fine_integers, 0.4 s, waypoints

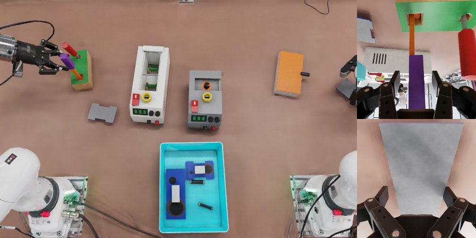R 399 -752 23, -29 -23 -93, 67 -74 -3, 87. L 502 480 185, 12 -76 -64, 99 14 2, 52. Camera -38 27 1054, 32 1 -95, -1 -100 -1
39892,-75234,2310,27804,10729,-5534,8675,50156,47967,18502,15682,17888,-7085,5242

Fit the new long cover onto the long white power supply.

40424,-75712,1464,27633,10501,-5444,4721,50156,47967,18502,15682,17889,-7087,5215
